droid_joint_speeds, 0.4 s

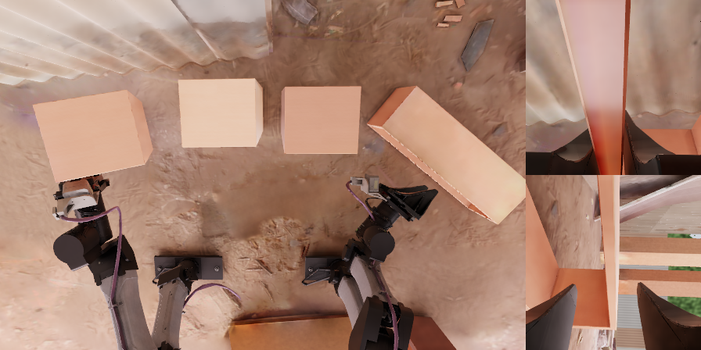R joints -16 89 5 80 24 -89, 273 -415 136, 76 -64 -6, 5 -4 100, 49. L joints 25 72 46 27 15 18, 401 377 288, 99 16 0, 16 -94 -30, 11. Camera 490 -37 999, -20 4 -98, -1 -100 -3

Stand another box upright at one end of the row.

[0.02, -0.01, 0.01, -0.01, 0.01, -0.01, 0.43, -0.19, 0.27, -0.06, 0.38, -0.02, -0.31, 0.99]
